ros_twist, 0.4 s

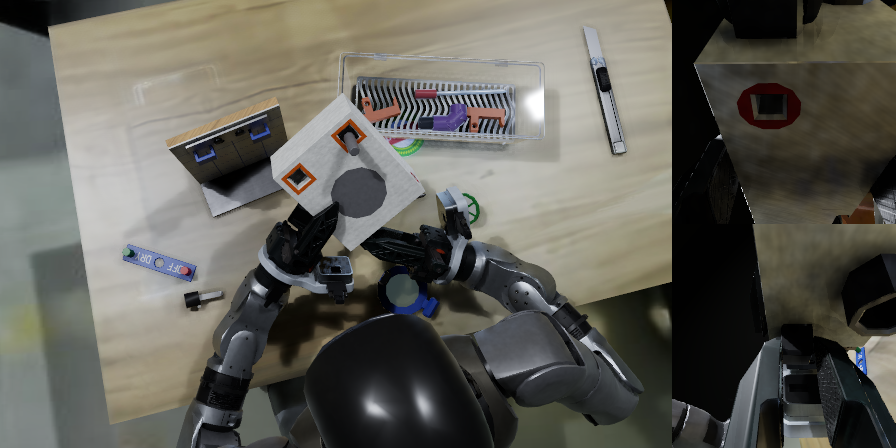R 181 -68 157, 59 75 31, 62 -17 -77, 15. L 243 -49 183, 37 -80 47, 62 -16 -77, 60. Camera 100 19 931, 15 -8 -99, -46 -89 0

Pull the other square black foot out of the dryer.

right_twist: {linear: {x: -0.044, y: -0.015, z: -0.028}, angular: {x: 0.01, y: 0.01, z: 0.02}}
right_gripper: {position: 0.000}
left_twist: {linear: {x: 0.001, y: 0.001, z: 0.001}, angular: {x: 0.00, y: 0.00, z: 0.01}}
left_gripper: {position: 0.019}
